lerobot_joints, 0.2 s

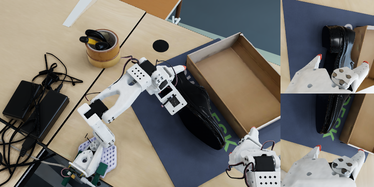R joints -34 -50 32 80 -37, 148 -116 88, 39 16 -91, 91 -19 36, 70. L joints 17 -10 3 73 -5, 224 115 81, 35 -11 -93, 82 -45 36, 83. Camera -140 -5 695, 44 23 -87, 48 -88 1
{"right_j1.pos": -33.6, "right_j2.pos": -49.9, "right_j3.pos": 32.2, "right_j4.pos": 79.6, "right_j5.pos": -36.6, "right_grip.pos": 61, "left_j1.pos": 17.2, "left_j2.pos": -9.6, "left_j3.pos": 3.4, "left_j4.pos": 73.4, "left_j5.pos": -5.3, "left_grip.pos": 72}

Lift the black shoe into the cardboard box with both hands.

{"right_j1.pos": -42.7, "right_j2.pos": -29.4, "right_j3.pos": 11.1, "right_j4.pos": 86.2, "right_j5.pos": -50.2, "right_grip.pos": 61, "left_j1.pos": 21.2, "left_j2.pos": 15.9, "left_j3.pos": -34.5, "left_j4.pos": 91.2, "left_j5.pos": -7.7, "left_grip.pos": 71}
